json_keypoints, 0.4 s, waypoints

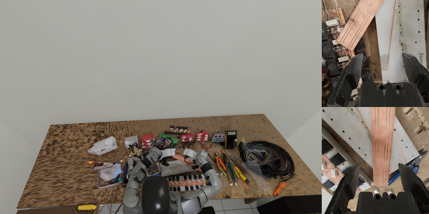R 282 -254 65, 7 13 -99, 84 -55 -1, 66. L 322 -63 60, 0 -51 -86, -100 -4 2, 65. Camera -129 -13 1134, 68 -2 -74, -5 -100 -2
{"right": {"points": [273.4, -268.9, 183.2, 246.6, -230.4, 64.8, 318.2, -277.2, 64.3]}, "left": {"points": [321.2, -1.0, 162.5, 279.0, -64.6, 60.5, 364.4, -60.8, 58.7]}}

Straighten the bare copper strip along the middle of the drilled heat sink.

{"right": {"points": [280.2, -267.3, 185.9, 254.1, -231.5, 66.5, 326.4, -277.0, 67.6]}, "left": {"points": [328.8, -12.1, 167.7, 287.3, -72.8, 63.8, 372.3, -72.0, 64.1]}}
